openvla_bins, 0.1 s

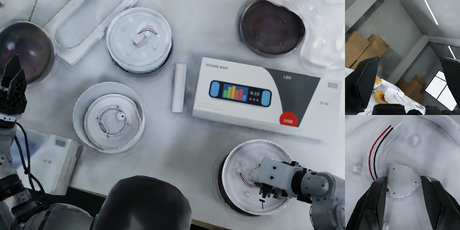R 201 136 844, -53 -1 85, 32 -93 19, 36. L -303 -94 733, 39 -85 -35, 45 51 -73, 69. Camera 978, 0 -21 -98

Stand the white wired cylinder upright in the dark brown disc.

128 129 128 128 128 128 75 128 128 128 128 128 128 219
